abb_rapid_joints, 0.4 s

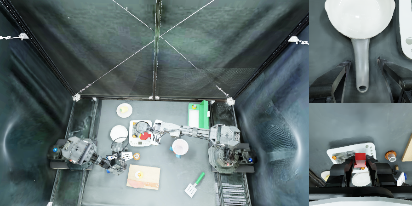R joints -14 17 2 0 56 -3, 109 -2 122, 6 25 -97, -98 19 -2, 22. L joints -21 19 41 42 66 -153, 45 214 15, 71 13 -69, 19 -98 1, 44. Camera -206 16 1263, 43 -2 -90, 2 -100 3
T_ROB_R: MoveAbsJ [-13.5,16.5,1.9,0.3,55.7,-2.7], vmax, fine, tool0;
T_ROB_R: g_MoveTo 21.8;
T_ROB_L: MoveAbsJ [-20.8,18.6,40.9,42.2,66.3,-153.0], vmax, fine, tool0;
T_ROB_L: g_MoveTo 44.0;

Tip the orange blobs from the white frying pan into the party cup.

T_ROB_R: MoveAbsJ [-13.2,15.6,1.8,0.3,55.2,-2.4], vmax, fine, tool0;
T_ROB_R: g_MoveTo 0.0;
T_ROB_L: MoveAbsJ [-20.9,18.8,41.0,42.3,66.8,-153.4], vmax, fine, tool0;
T_ROB_L: g_MoveTo 0.0;
